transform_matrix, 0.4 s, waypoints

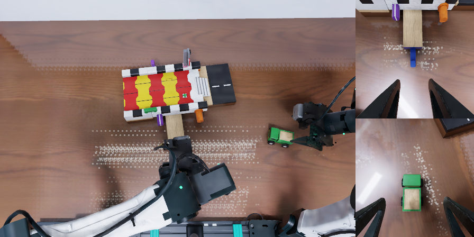R 284 -295 98, 13 58 -80, 98 -22 1, 76. L 172 39 135, 51 5 -86, 12 -99 1, 40. Camera 54 30 794, 35 2 -93, 0 -100 -2
right matrix: 0.168 0.976 0.135 0.284 0.787 -0.216 0.578 -0.295 0.594 0.009 -0.805 0.098; gripper: 0.076
left matrix: 0.852 0.122 0.509 0.172 0.109 -0.992 0.055 0.039 0.511 0.009 -0.859 0.135; gripper: 0.040

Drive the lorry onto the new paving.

right matrix: 0.177 0.975 0.132 0.281 0.765 -0.220 0.605 -0.286 0.619 -0.006 -0.785 0.076; gripper: 0.075
left matrix: 0.852 0.123 0.509 0.172 0.111 -0.992 0.053 0.039 0.511 0.011 -0.859 0.136
